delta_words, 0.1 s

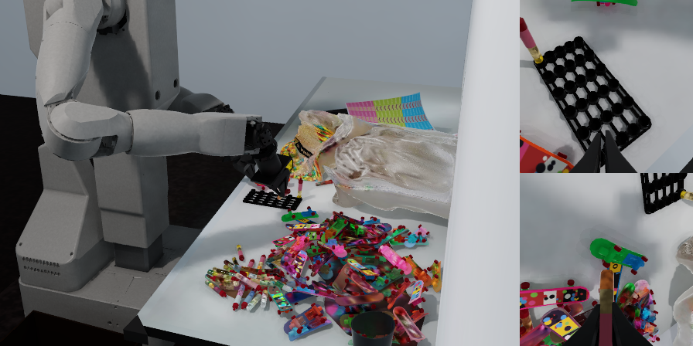R 58 780 1602, 33 89 30, 55 -44 71, 9. L -21 845 1839, 45 63 -63, -82 0 -58, 4. Camera 903, 0 41 91, 100 0 0

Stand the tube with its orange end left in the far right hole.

R right 7 up 2 away 21 tipnear 4 ccw 8 tipright 5 close 7 L close 1
